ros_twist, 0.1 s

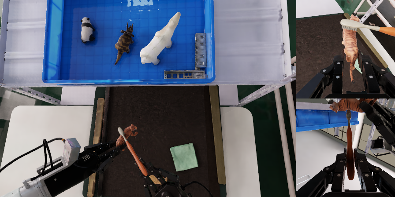R 386 83 338, 70 71 9, -69 71 -14, 13. L 434 166 257, 53 -70 -48, -52 -72 47, 23. Camera 446 8 895, 23 11 -97, 7 -99 -10

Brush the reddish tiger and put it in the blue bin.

right_twist: {linear: {x: 0.009, y: 0.060, z: 0.105}, angular: {x: 0.00, y: 0.00, z: 0.00}}
right_gripper: {position: 0.000}
left_twist: {linear: {x: 0.000, y: 0.000, z: 0.000}, angular: {x: 0.00, y: 0.00, z: 0.00}}
left_gripper: {position: 0.000}
